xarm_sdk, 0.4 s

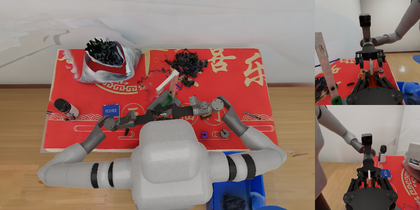R 257 4 281, -9 100 -1, 100 9 1, 37. L 257 10 247, 9 -99 11, -100 -9 1, 15. Camera 0 44 1200, 32 -1 -95, -5 -100 0
right.set_servo_cartesian([257.2, 3.8, 280.6, 116.9, -89.2, 158.5])
right.set_gripper_position(436)
left.set_servo_cartesian([256.8, 10.4, 247.4, 3.9, -83.7, 91.1])
left.set_gripper_position(180)

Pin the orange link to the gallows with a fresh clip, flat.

right.set_servo_cartesian([259.1, -14.3, 281.1, 115.6, -89.1, 159.5])
right.set_gripper_position(446)
left.set_servo_cartesian([257.0, 10.5, 247.5, 3.7, -83.7, 91.3])
left.set_gripper_position(0)
